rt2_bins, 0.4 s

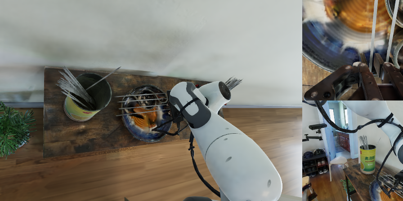R 572 -322 49, -1 2 -100, 100 8 -1, 19. Camera 447 197 769, 20 -51 -84, -12 -86 49

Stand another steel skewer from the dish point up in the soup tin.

0 128 128 129 128 128 128 201
